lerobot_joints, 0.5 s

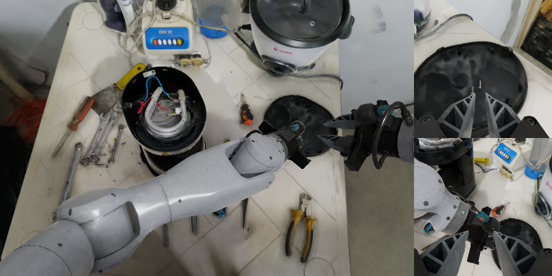R joints -4 -6 -16 -106 56 16 39, 398 -217 268, 32 63 -70, 89 -46 0, 28. L joints 56 -94 -21 -57 -44 26 19, 468 -204 59, 57 -47 -68, -64 -77 -1, 11. Camera 102 -21 909, 37 4 -93, 12 -99 0
{"right_j1.pos": -4.3, "right_j2.pos": -5.6, "right_j3.pos": -15.9, "right_j4.pos": -106.4, "right_j5.pos": 56.1, "right_j6.pos": 15.8, "right_j7.pos": 38.9, "right_grip.pos": 34, "left_j1.pos": 56.5, "left_j2.pos": -94.1, "left_j3.pos": -20.6, "left_j4.pos": -57.0, "left_j5.pos": -43.8, "left_j6.pos": 26.5, "left_j7.pos": 19.2, "left_grip.pos": 13}

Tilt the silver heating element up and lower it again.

{"right_j1.pos": -5.2, "right_j2.pos": -11.1, "right_j3.pos": -15.7, "right_j4.pos": -114.7, "right_j5.pos": 61.4, "right_j6.pos": 21.5, "right_j7.pos": 26.6, "right_grip.pos": 33, "left_j1.pos": 65.2, "left_j2.pos": -80.8, "left_j3.pos": -22.8, "left_j4.pos": -80.6, "left_j5.pos": -46.6, "left_j6.pos": 35.4, "left_j7.pos": 28.0, "left_grip.pos": 13}
